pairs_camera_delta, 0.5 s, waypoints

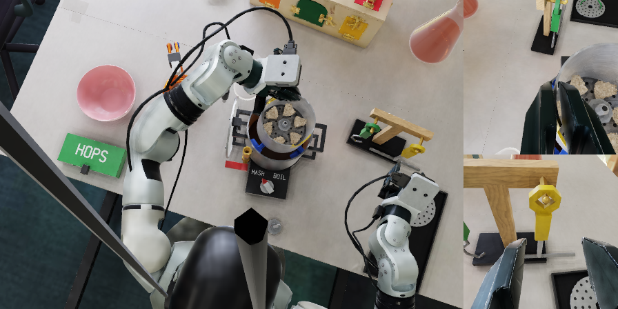R 352 34 808, 45 -71 54, 87 47 -11, 42. L 120 -111 769, 79 25 57, -18 97 -19, 5. Camera 936, 0 -20 -98

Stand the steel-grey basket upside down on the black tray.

R: position x=+0 y=+0 z=+0 grip=+1 | L: position x=-134 y=-51 z=-36 rotation rx=+3.4 ry=-8.6 rz=-29.1 grip=-5
